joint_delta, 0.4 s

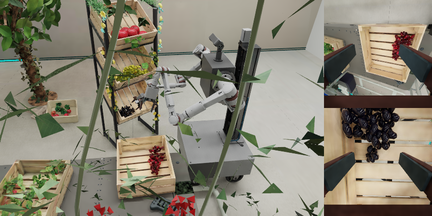R joints 127 -71 -115 -70 -3 73 -20, 651 -448 39, 54 -37 -75, 43 -65 63, 77. L joints -144 -95 141 -104 -26 133 26, 551 176 409, 33 12 -94, -94 -2 -33, 76. Camera 582 1624 1419, -8 -82 -56, -99 10 0

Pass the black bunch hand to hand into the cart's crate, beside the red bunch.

R512499497544504464499501 L502499504501499498502502
